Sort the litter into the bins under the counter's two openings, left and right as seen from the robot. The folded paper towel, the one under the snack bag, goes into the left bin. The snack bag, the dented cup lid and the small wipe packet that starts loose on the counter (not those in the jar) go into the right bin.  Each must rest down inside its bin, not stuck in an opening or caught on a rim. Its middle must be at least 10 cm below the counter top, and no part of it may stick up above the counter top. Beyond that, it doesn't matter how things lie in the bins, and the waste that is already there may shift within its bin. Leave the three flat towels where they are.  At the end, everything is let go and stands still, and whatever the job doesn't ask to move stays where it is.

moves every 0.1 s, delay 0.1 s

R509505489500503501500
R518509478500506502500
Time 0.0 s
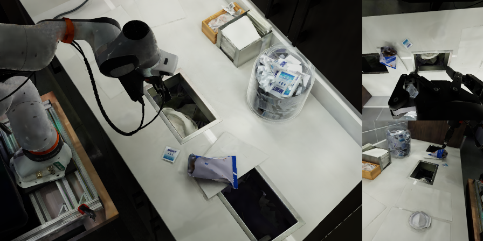C562 R487822449514599504451503587088e371720409

R520510476500507502500
R528511470500509502500
R533512468500509502500
R535513466500509503500
R537514464500510503500
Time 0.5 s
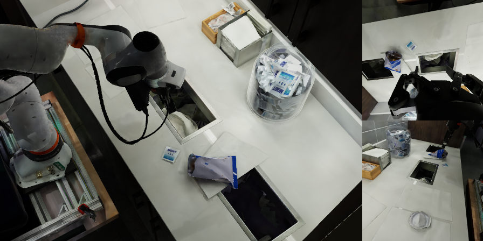C562 R493825440512599504460501592088e376719410

R538515463500510503500
R537514465500509503500
R537515466501509503500
R538515466501510503500
R537514467501509503500
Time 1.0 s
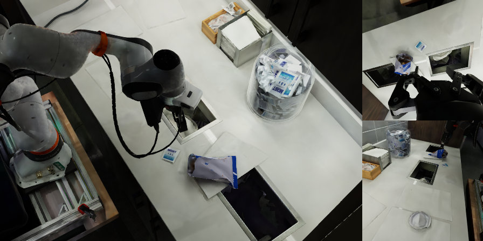C562 R503831426508600502472501596088e389718414

R538515465501510503500
R539515465500510503500
R537515465500509503500
R537515465500509503500
R535514467501509503500
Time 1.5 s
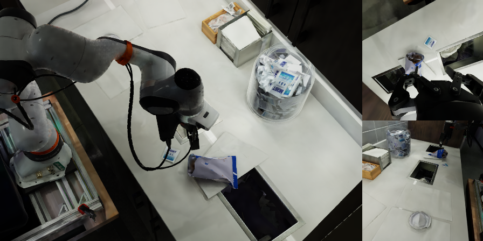C562 R514836413505600500485500599088e403719417

R533513469501508503500
R527510475501506503500
R522508479501505503500
R518505484501504503500
R514503487501504503500
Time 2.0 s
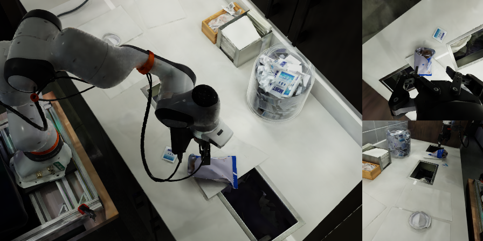C562 R523841403503600499495501600088e415723419

R512502489501503503500
R509501490502503503500
R508501491502503503500
R507501491502502502500
R507501491502502502500
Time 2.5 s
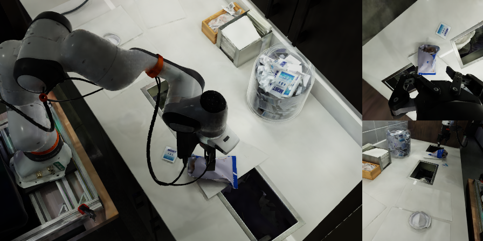C562 R527843399502600499499501600088e420725420

R506500493502502502500
R505499495502501502500
R503498497
R501498499
R500498499
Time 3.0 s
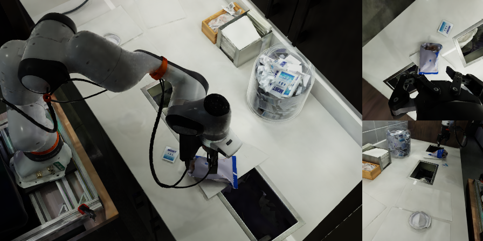C562 R528844397501600498501502600088e422726420

R500497499
R500497500
R500497499
hold
hold
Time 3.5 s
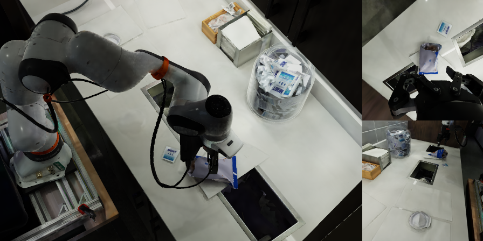C562 R528843397500600500501500600088e422726420

hold
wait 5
R493505500500501500500
R487511499500502500500
R487522499
R489531499
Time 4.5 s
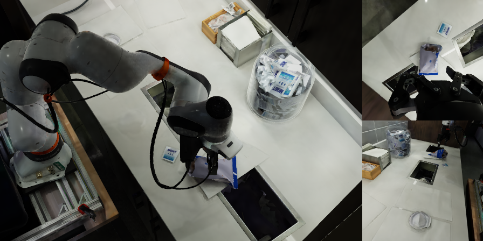C562 R527844397499600501501499600088e423726420

R494527499
R498528499
R500526499
R501524500
R501520500
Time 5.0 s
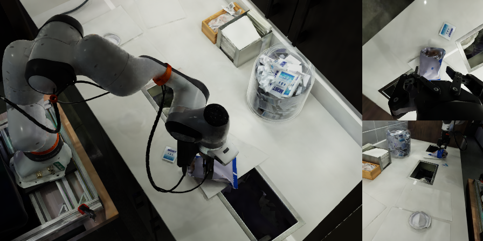C562 R525854397497600501502499600088e426728421

R501517501
R501515501499500497500
R501513502499500497500
R500513502500500497500
R500513502500500497500
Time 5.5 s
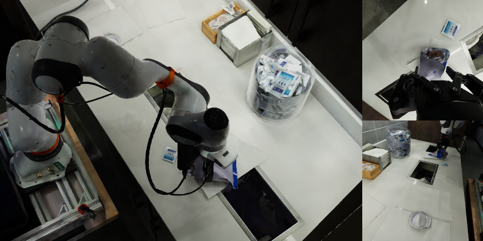C562 R525859396497600500502500600088e429730422

R500513501500500497500
R500511501500500497500
R500508501500500497500
R500505501500500497500
R501503501500500497500
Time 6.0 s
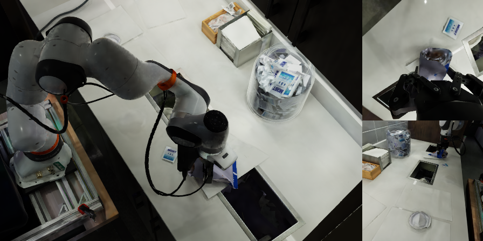C562 R525862397497600500503500600088e431731422

R501503501500500497500
R499502501
R498501501
R498500501
R498498501
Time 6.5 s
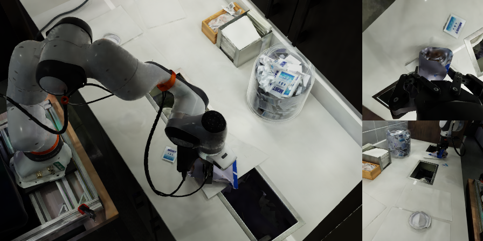C562 R525863397499600500503500600088e431731422

R498497501
R499497501
R499497501
R499497501
R499498500
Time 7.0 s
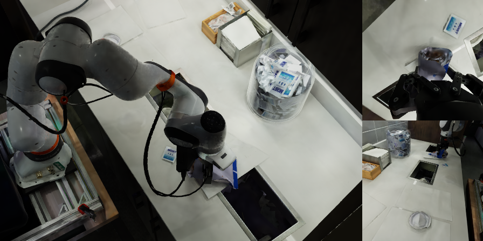C562 R525863397499600500503500600088e431731422

hold
hold
hold
hold
R500500500500500500460
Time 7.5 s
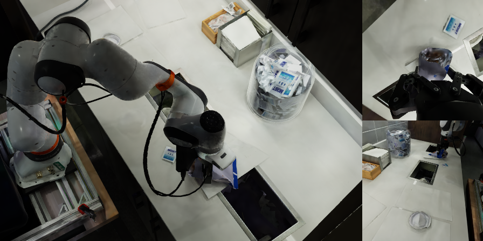C562 R525862397499600500503500600088e430730421

R500500500500500500460
R500500500500500500460
R500500500500499500460
R499501501500499500460
R499501501500500500460
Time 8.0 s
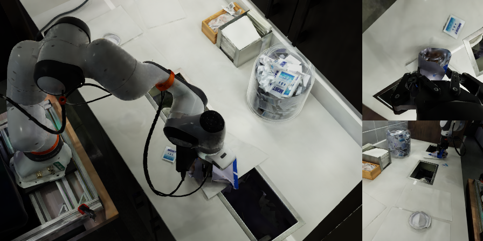C562 R525862397500600500502500600076e430730421

hold
hold
R500485500500503501490
R500469500500505501490
R505458497501513502490
R509451493501520503490
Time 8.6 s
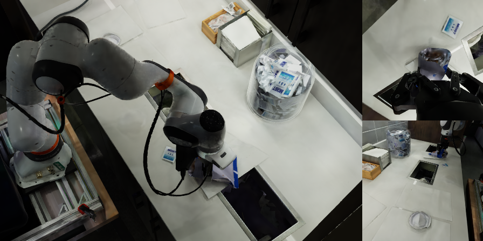C562 R525858398500600502506498600076e428730421

R519458485501525503490
R527468479500528504490
R535484474500528505490
R543497472501528506490
R540505475500522506490
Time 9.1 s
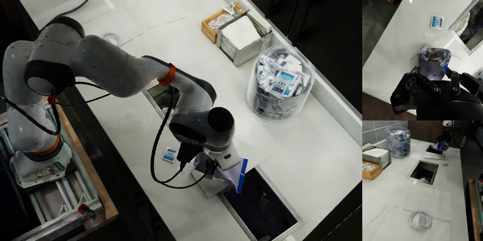C562 R532845392500600506536494593076e428730419

R544511474500522506490
R547512474499522506490
R542509477499519506490
R544508475499520506490
R546508474500522506490
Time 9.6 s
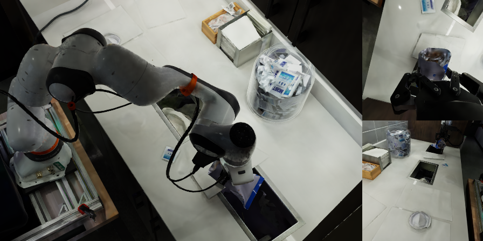C562 R543847385498600509555494583076e439738418

R541507477499519506490
R541508477499519506490
R539509479499518506490
R537508482499517506490
R532508485499514505490
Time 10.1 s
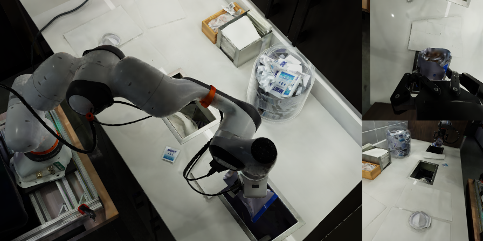C562 R554848377496599511573495568076e450749414

R528507487498512505490
R524507490498510505490
R521506492499509504490
R519506494499508504490
R516506495499507504490
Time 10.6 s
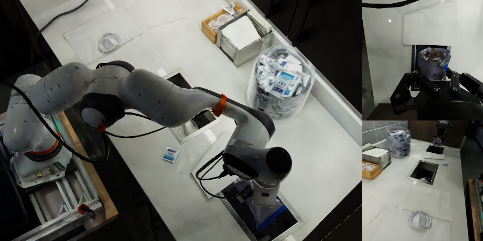C562 R562849372495599513582497558076e456760409

R515506496499507504490
R514506497499506504490
R513506498499506503490
R510506500499505503490
R507506502499503503490
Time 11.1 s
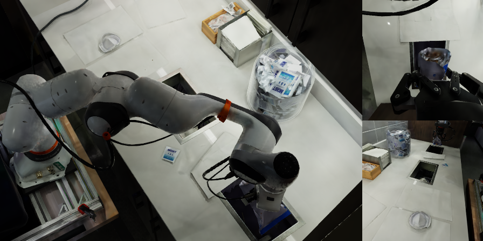C562 R565850369495599513585498553075e459765406

R505505504499502503490
R504505504499502503490
R503505505499502503490
R502505504499502503490
R503504503
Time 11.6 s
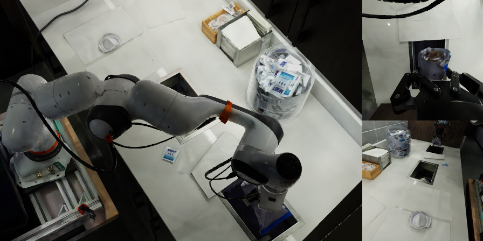C562 R566850369493599513586499552075e460768405

R504501501
R503498500
R502497499
R500497498
R499498498
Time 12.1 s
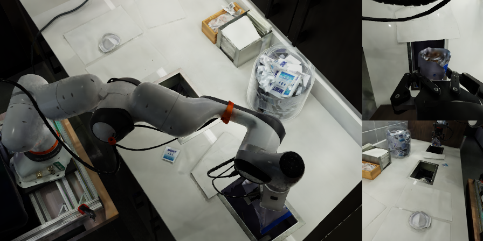C562 R567851370492599513586500551075e461771405

R498499498
R498500499
R498500500
hold
hold
R498500500
R498500501
R498500501
R498500501
R498500501
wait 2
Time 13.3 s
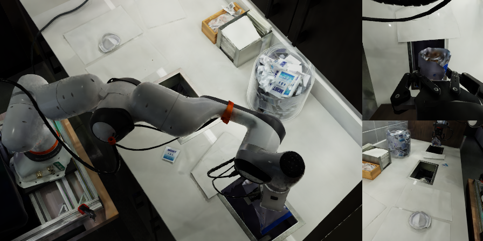C562 R567851370492599512586501551075e461771405

hold
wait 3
R499513500500498499490
R499529500500496499490
R500543500500496499490
R502551500500497499490
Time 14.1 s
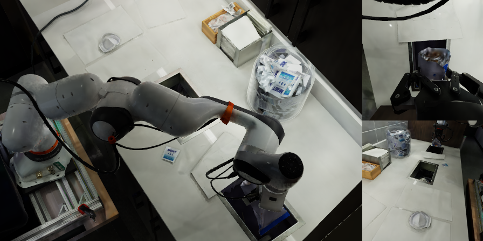C562 R565856370491599512585501552075e461771406

R505546500
R507546500
R509542499
R509539500500499497490
R510532500500499497490
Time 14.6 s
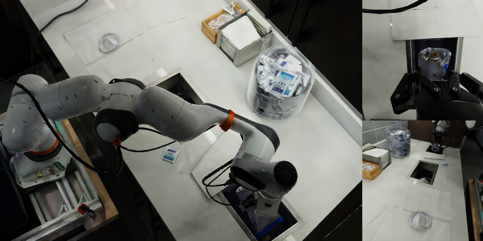C562 R564869370489599512584503553075e463775406

R510528500501499497490
R510524500501500497490
R511522500501500497490
R511520499501500496490
R512519499501500496490
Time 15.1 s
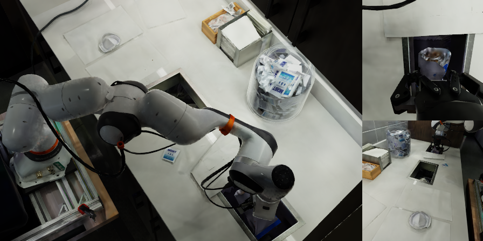C562 R563877370489599511584504554075e464778407

R512518500502500496490
R511518500502500497490
R511518500502500497490
R512515500502500496490
R513512500502500496490
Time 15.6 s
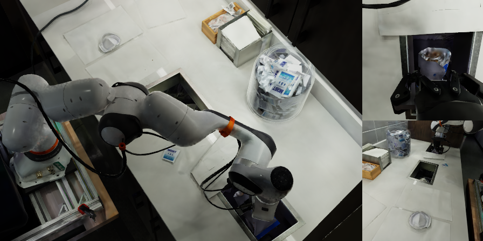C562 R563881370488599510584504554075e464780407

R513509500502500496490
R513508500502500496490
R513507499502500496490
R513507499502500496490
R511507499502500497490
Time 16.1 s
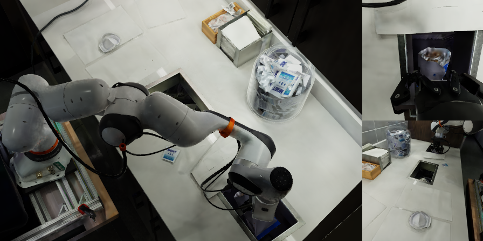C562 R564882370490599511584503554075e464781406

R509506499
R506504499
R504501500
R501499501
R500498502
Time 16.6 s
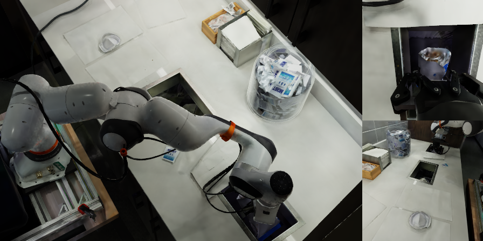C562 R567884369492599512584500554075e465784405

R498498502
R497499501
R497499501
R497499501
R497499501
R497499501
R497499501
R497499501500500501514
R497498501500500501513
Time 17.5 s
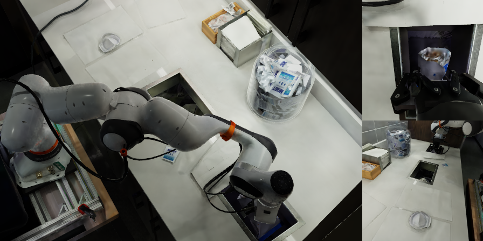C562 R567884370492599512584500554074e465784405

R497498501500500501513
R497498501500500501508
R497498500
R497498500
R498498499
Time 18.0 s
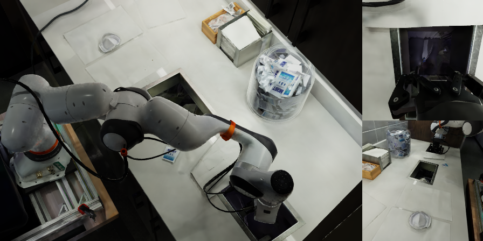C562 R567884370492599512584500554087e465784405

R498498499
R498498499
R498498499
R498499499
hold
